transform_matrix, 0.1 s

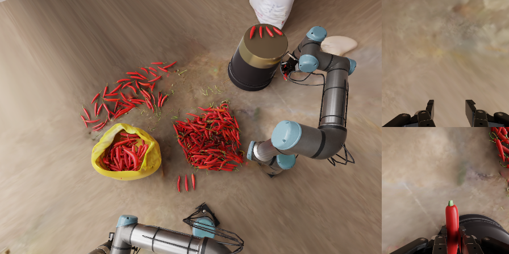R 377 -617 333, 1 -1 -100, 68 73 0, 19. L 220 689 217, 0 0 -100, -76 65 0, 49. Camera 200 232 1328, 24 -19 -95, -61 -79 0
right matrix: -0.735 0.678 0.007 0.377 0.678 0.735 -0.011 -0.617 -0.013 -0.003 -1.000 0.333; gripper: 0.019
left matrix: -0.647 -0.763 0.004 0.220 -0.763 0.647 0.002 0.689 -0.004 -0.002 -1.000 0.217; gripper: 0.049

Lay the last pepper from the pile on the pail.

right matrix: -0.727 0.687 0.007 0.376 0.687 0.727 -0.012 -0.619 -0.013 -0.004 -1.000 0.341
left gripper: 0.050
